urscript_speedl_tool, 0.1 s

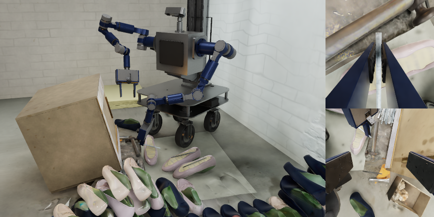R -236 577 1842, 4 90 -44, -92 -14 -37, 86. L -134 853 1682, -22 94 27, 31 -20 93, 8. Camera 960, 0 34 94, 100 0 0

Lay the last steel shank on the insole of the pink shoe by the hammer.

speedl(in_tool([0.000, 0.000, 0.000, 0.00, 0.00, 0.00]), a=5) # right
rq_move(0) # right
speedl(in_tool([-0.006, 0.024, 0.029, 0.05, -0.07, -0.22]), a=5) # left
rq_move(255) # left
